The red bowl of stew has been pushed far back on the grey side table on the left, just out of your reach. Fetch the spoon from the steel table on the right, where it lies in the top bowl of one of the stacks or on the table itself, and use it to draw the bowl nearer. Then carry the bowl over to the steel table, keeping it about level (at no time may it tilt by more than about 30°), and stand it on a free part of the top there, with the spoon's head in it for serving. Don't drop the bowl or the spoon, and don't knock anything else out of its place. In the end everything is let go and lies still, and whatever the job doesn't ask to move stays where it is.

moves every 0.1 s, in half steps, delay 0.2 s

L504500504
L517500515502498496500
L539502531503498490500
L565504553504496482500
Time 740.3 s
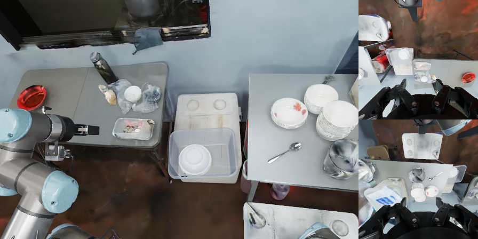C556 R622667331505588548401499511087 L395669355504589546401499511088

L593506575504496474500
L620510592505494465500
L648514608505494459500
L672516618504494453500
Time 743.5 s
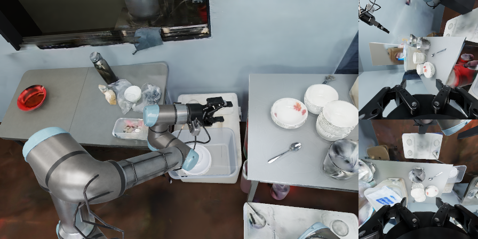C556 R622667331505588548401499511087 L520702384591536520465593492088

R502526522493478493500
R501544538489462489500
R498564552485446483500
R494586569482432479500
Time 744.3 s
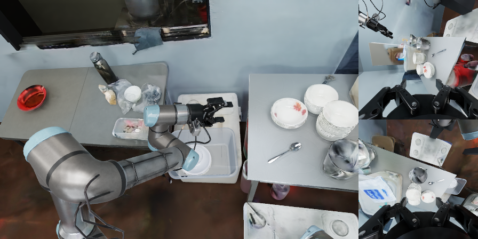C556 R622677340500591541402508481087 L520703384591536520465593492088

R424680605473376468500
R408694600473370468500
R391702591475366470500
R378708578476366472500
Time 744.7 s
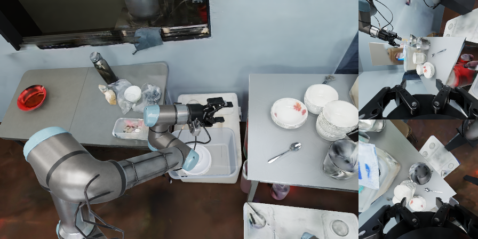C556 R615699354494596528428515433087 L520703384591536520465593492088

R371708563476368474500
R365706547478372476500
R366696531478378478500
R373684519480386482500
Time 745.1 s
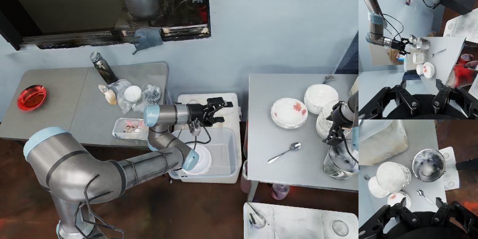C556 R602720363493598516469513406087 L520703384591536520465593492088

R382666506483398483500
R398642499485412487500
R417616493487430489500
R439584493491448493500
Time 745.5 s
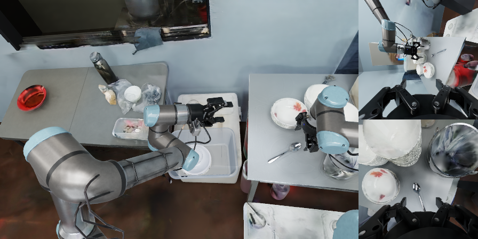C556 R586744366497600504522505403087 L520703384591536520465593492088

R461556493494468495500
R478532496496482496500
R488518497498490498500
R494510499
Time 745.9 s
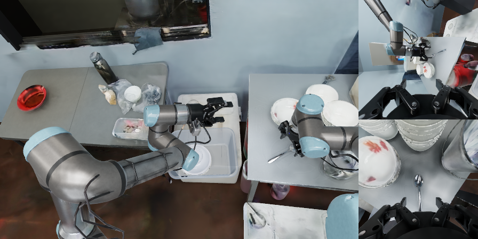C556 R579753365500600501541501409087 L520702384591536520465593492088

R496504498
R498504498
hold
hold
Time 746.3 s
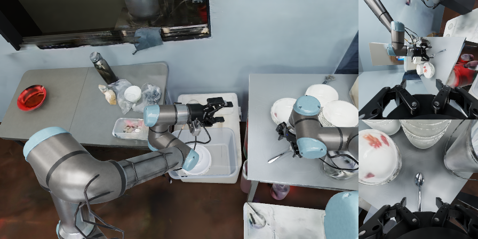C556 R578755365500600500544500410087 L520702384591536520465593492088

hold
hold
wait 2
R502506502500500500484
R502516502500500500484
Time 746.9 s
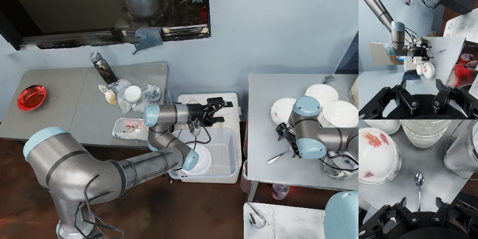C556 R578755365500600500544500410087 L520702384591536520465593492088

R502524504500500500462
R502530504500498500462
R502530504500498500473
R502524502500498500477
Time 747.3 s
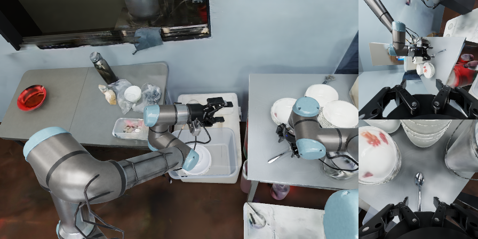C556 R578757365500600500544500410071 L520702384591536520465593492088

R502522502500498500469
R502522502500500500479
R502522502500500500479
R502522502500500500479
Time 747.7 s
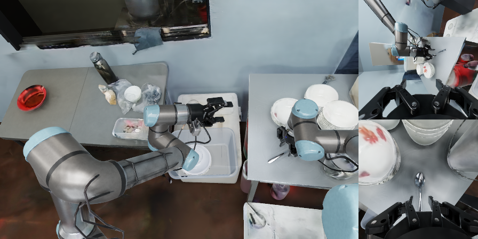C556 R578760365500600500545500411049 L520702384591536520465593492088

R502518502500500500492
R502516502500500500496
R502514502
R502514500
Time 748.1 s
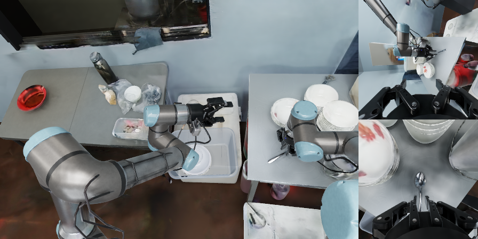C556 R578762365500600500545500411028 L520702384591536520465593492088

R502514500
R502512500
R500512500
R500510500
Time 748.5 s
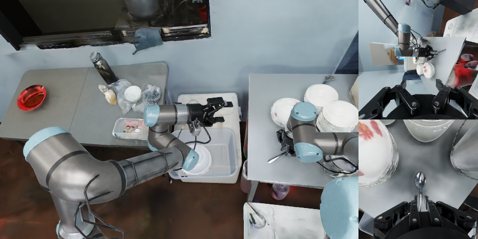C556 R578764365500600500545500411024 L520702384591536520465593492088

R500510500
R500510500
R500508500
R500508500
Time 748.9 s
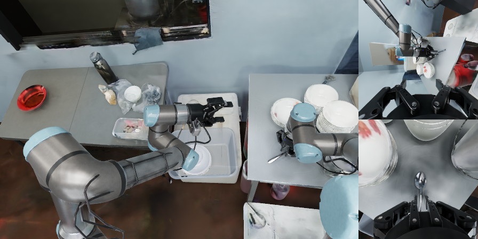C556 R578765365500600500545500411024 L520702384591536520465593492088

R500508500
R500508500
R500508500
R500508500
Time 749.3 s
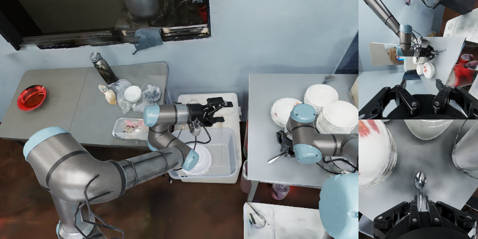C556 R578766365500600500545500411024 L520702384591536520465593492088

R500508500
R500508502
R500506502500500500475
R500504500500500500475
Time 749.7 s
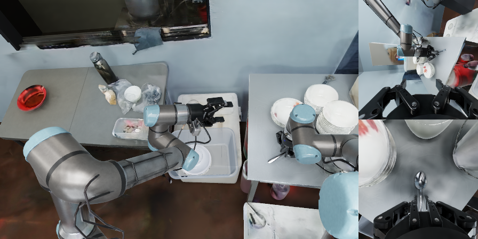C556 R578767365500600500545500411024 L520702384591536520465593492088

R500502500500500500475
hold
R500500500500500500487
R500500500500500500495
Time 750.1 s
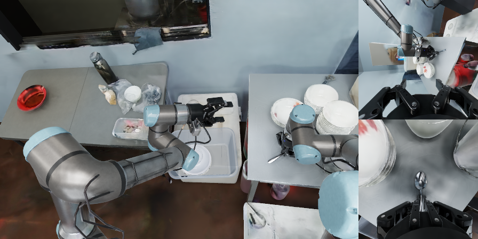C556 R578768366500600500545500411004 L520702384591536520465593492088

R500500500500500500495
R500500500500500500495
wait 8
R500488500
R500474500
R496440502498500502495
R493408509500500504495
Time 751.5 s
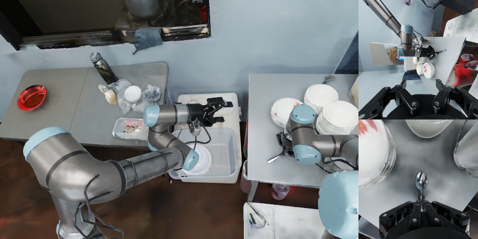C556 R578768365500600500545500411004 L520702384591536520465593492088

R474384520497504512496
R458368532496508518496
R434364546490514529496
R414362557489518535495
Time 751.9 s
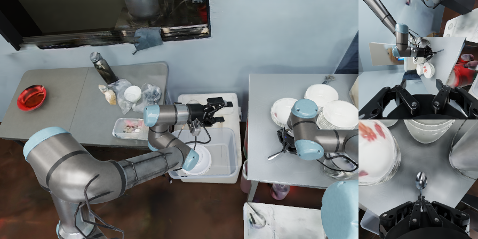C556 R577759366498600499545500410004 L520702384591536520465593492088

R399364567485520541496
R418396553489516533496
R412398558487518537496
R407400560487518539495
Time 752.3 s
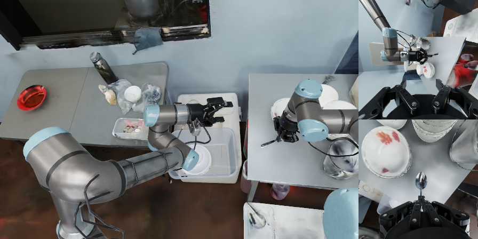C556 R567741373483598494538501407004 L520702384591536520465593492088

R397390567486520543496
R392386571484522546496
R390382573484522546496
R405398562485518539496
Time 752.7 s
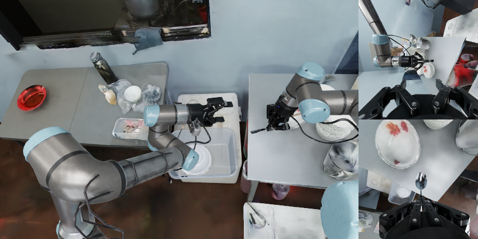C556 R557731379469595491531502405004 L520702384591536520465593492088

R422416551489516533496
R447442535492510523496
R468464521495506514496
R483480513499504508496
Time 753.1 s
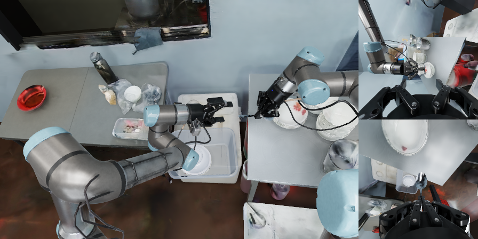C556 R544718387451587489523500403004 L520702384591536520465593492088

R491488507
R496494504
R498496502
R500496502
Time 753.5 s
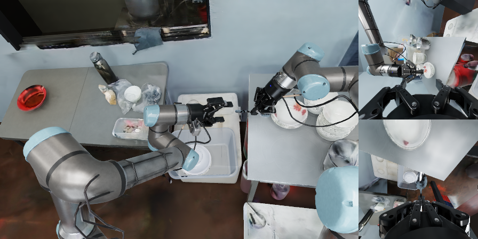C556 R542716389448585489521500402004 L520702384591536520465593492088

hold
hold
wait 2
L506504503500500500484
L512508505500500500484
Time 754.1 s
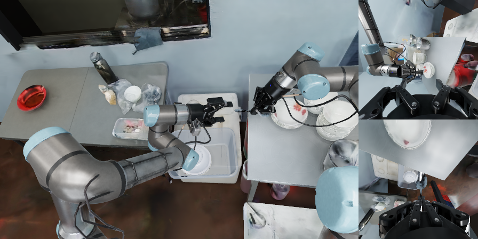C556 R542716389448585489521500402004 L520702384591536520465593492088

L521512506500500500462
L527514508500500500462
L529512508500500500473
L529512508500500500463
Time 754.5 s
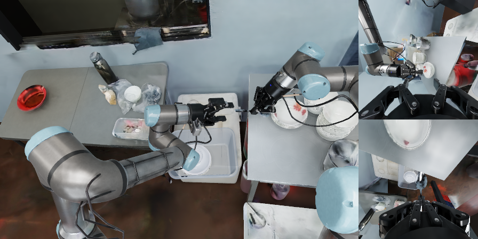C556 R542716389448585489521500402004 L521703385591536520465593492071

L527512506500500500475
L527510506500500500485
L525510506500500500485
L520508504500500500495
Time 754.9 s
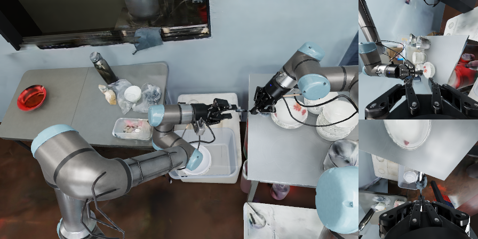C556 R542716389448585489521500402004 L524705386591536520465593492040

L518506504500500500492
L516506503500500500492
L516506503500500500492
L516506503
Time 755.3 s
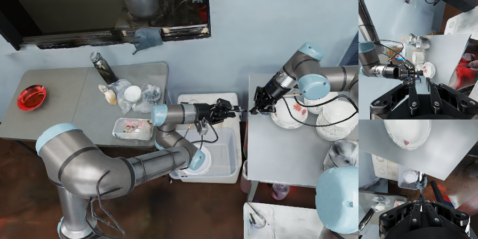C556 R542716389448585489521500402004 L526706386591536520465593492034

L514506503
L514504501
L512504501
L512504501
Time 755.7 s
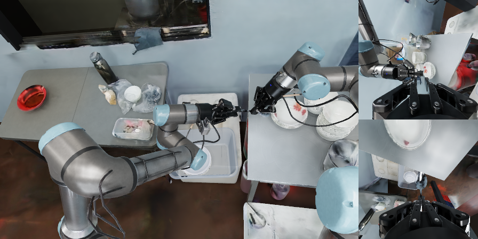C556 R542716389448585489521500402004 L528707387591536520465593492027

L510504501500500500493
L510504501500500500493
L510502501500500500493
L510502501
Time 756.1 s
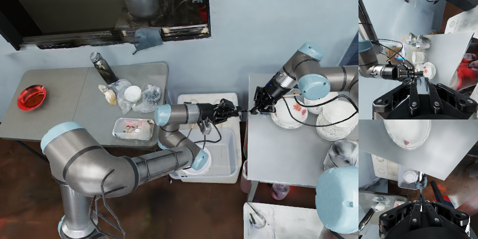C556 R542716389448585489521500402004 L529707387591536520465593492027

L510502501
L510504501
L510504501
L510504501
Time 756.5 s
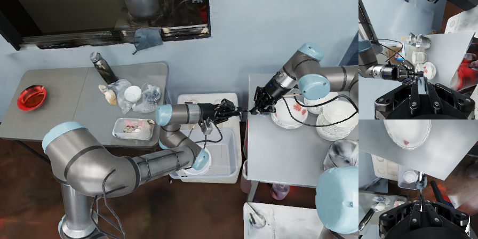C556 R542716389448585489521500402004 L530707387591536520465593492019

L510504501
L510502501
L508502499500500500480
L506502499500500500480
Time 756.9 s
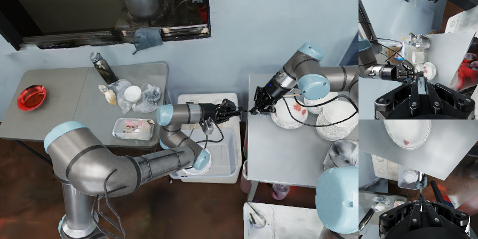C556 R542716389448585489521500402004 L531708387591536520465593492019

L504500500500500500480
hold
L502500500500502500492
hold
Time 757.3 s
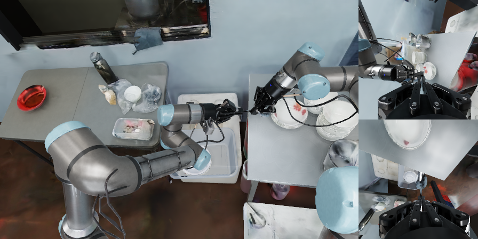C556 R542716389448585489521500402004 L531708387591536520465593492005

hold
hold
hold
hold
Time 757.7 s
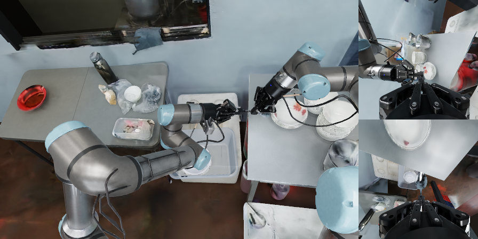C556 R543716389448585489521500402004 L531708387591536520465593492003

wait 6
R498500500500500500527
R498500500500500500528
R498500500500500500527
R498500500500498500528
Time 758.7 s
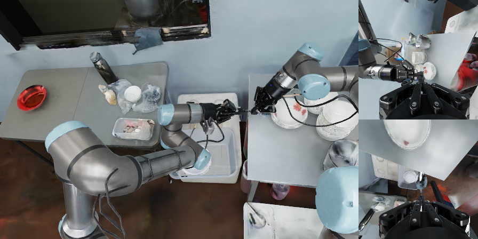C556 R543716389448585489521500402004 L531708387591536520465593492003

R498500500500498500517
hold
hold
hold
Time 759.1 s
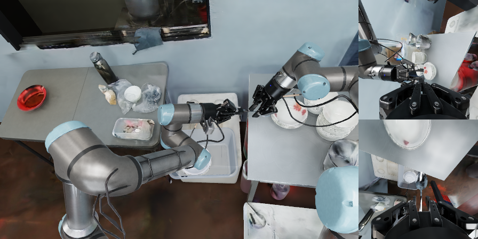C556 R542716389448585489521500402032 L532708387591536519465593492003

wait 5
R508486501
R516474503
R536438503
R554406503
R566376492
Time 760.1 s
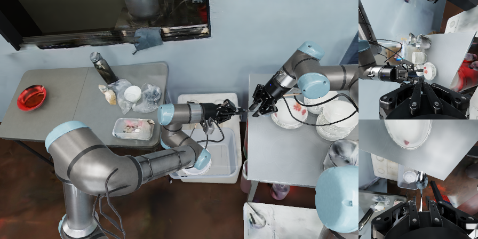C556 R543714389448585488522500402032 L532708387591536519465593492003

R573356480
R571346460
R567340442
R548376450
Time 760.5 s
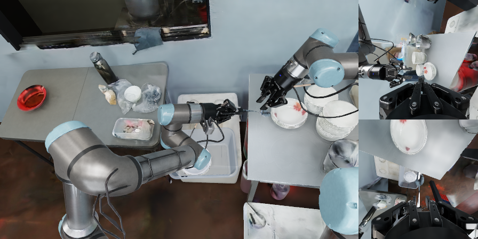C556 R550702389448585488522500402032 L532708387591536519465593492003

R545376442
R545374436
R548362428
R551350419
